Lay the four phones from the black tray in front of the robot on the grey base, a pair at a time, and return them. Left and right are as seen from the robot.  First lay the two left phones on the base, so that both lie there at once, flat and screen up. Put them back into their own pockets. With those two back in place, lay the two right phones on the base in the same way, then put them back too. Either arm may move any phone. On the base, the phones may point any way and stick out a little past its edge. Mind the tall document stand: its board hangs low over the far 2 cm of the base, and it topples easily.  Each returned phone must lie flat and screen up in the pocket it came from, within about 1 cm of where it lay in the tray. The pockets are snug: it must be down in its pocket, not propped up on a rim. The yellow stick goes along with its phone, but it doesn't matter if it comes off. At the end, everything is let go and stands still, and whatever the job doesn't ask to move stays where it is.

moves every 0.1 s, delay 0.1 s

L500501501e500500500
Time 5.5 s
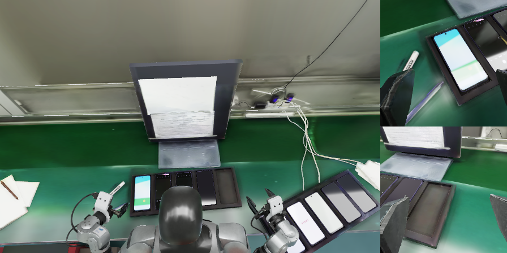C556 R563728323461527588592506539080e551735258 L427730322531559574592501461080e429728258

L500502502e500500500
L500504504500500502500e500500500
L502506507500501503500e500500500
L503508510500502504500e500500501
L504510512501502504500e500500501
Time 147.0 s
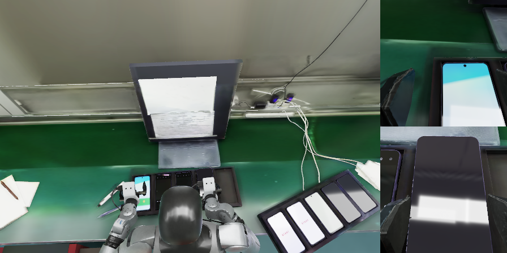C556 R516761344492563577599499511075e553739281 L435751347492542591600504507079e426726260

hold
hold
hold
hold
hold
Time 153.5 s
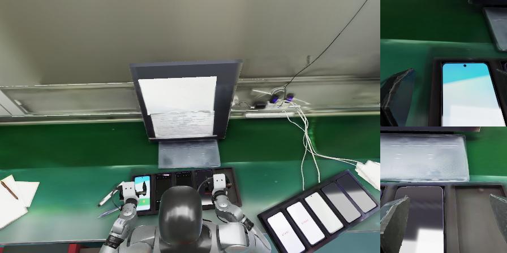C556 R526752351492545589600500509079e561734278 L435751347492542591600504507079e426726260

hold
hold
hold
hold
hold
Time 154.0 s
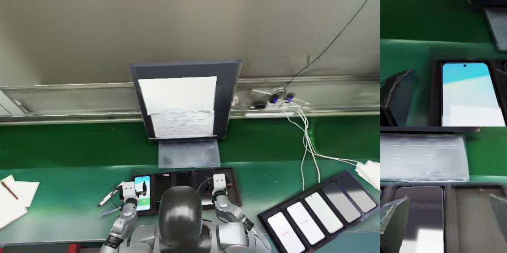C556 R526752351492545589600500509079e561734278 L435751347492542591600504507079e426726260

done
